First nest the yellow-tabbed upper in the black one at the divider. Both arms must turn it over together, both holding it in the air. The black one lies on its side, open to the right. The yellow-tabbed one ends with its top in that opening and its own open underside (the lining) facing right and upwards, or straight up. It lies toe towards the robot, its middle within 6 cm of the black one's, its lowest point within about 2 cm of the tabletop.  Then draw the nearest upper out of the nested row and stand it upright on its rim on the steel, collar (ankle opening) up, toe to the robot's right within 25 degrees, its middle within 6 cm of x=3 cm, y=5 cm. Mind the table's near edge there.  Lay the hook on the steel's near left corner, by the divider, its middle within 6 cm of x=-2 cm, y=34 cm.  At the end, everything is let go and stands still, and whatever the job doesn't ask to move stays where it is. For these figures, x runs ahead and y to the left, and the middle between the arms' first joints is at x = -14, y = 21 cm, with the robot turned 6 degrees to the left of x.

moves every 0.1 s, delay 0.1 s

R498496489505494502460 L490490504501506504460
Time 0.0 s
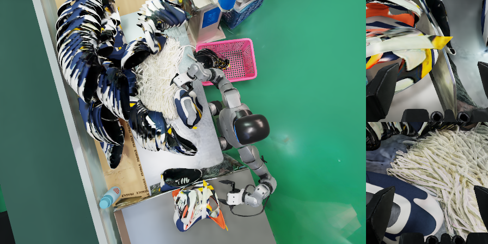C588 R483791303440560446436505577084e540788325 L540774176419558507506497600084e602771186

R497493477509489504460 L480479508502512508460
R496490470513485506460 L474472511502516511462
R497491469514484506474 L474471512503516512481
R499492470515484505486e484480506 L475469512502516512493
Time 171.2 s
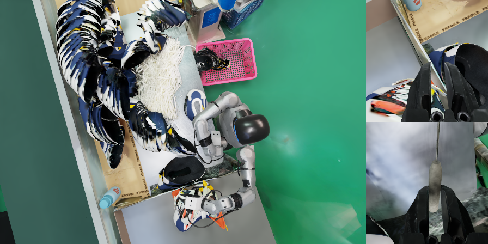C588 R538817221500600491600500497012e515758257 L491761171418556506515511598014e568748178

R507508496498497499490
R507506496498497499490
R506504496498498499490
R507503496498498499490
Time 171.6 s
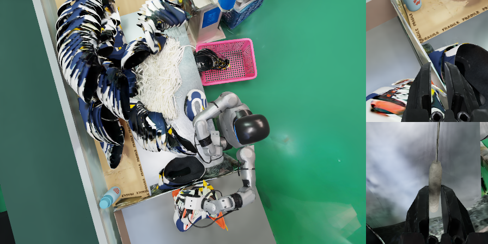C588 R538821221499600491600500498012e515761257 L491761171418556506515511598014e568748178

R507502495498498499490
R507502496498497498490
R507502496498497498490
R507499496498497498490
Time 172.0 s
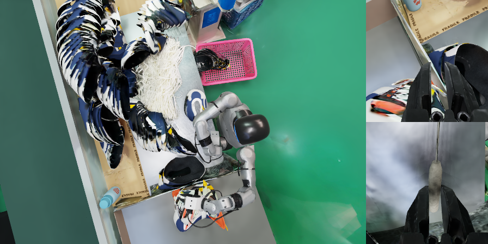C588 R538823221499600490600500497012e516762257 L491761171418556506515511598014e568748178

R507497496498498499490
R508495497
R508495497
R508495497499497498490
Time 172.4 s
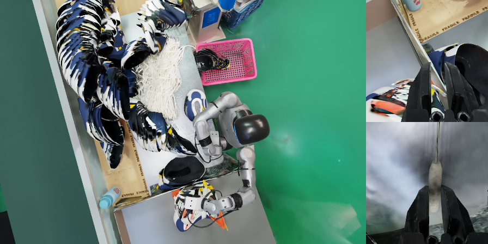C588 R537824221499600490600501497012e516763257 L491761171418556506515511598014e568748178

R508495497499497498490
R507495496
R504497498
R503498499
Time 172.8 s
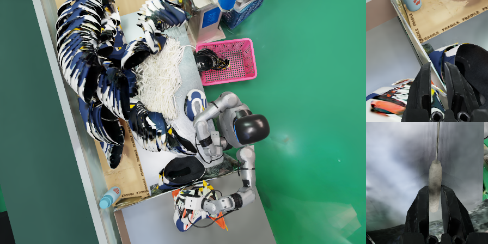C588 R539823220500599489600500499012e516763256 L491761171418556506515511598014e568748178

hold
hold
R501503500
R501505500
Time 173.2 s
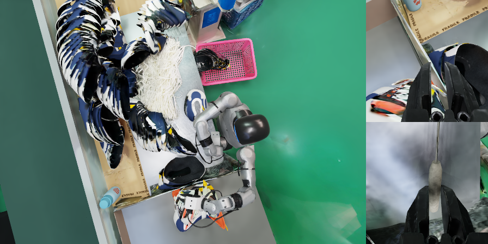C588 R539823220500599489600499499012e516763256 L491761171418556506515511598014e568748178

R500505500
R498507500
R498508500
R498507500
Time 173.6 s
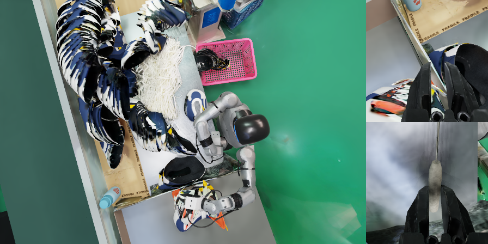C588 R540824220501599489600499501012e517763256 L491761171418556506515511598014e568748178

R498507500
R498508500
R498507500
R500500500500500500490
